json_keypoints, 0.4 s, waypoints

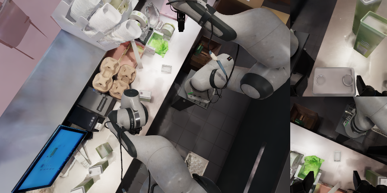R 260 -389 493, -23 3 -97, -40 91 12, 74. L 265 210 189, -13 55 -82, 98 21 -1, 89. Camera 185 125 1210, 8 -16 -98, -88 -47 0
{"right": {"points": [288.1, -392.8, 609.3, 279.1, -431.8, 486.9, 241.5, -346.9, 498.4]}, "left": {"points": [281.4, 143.2, 287.6, 318.6, 221.3, 188.2, 212.1, 198.0, 189.8]}}

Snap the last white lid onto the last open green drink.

{"right": {"points": [289.4, -384.4, 557.1, 280.6, -423.6, 434.7, 242.9, -338.6, 446.0]}, "left": {"points": [282.7, 143.0, 324.6, 321.5, 221.8, 226.3, 214.7, 198.9, 226.4]}}
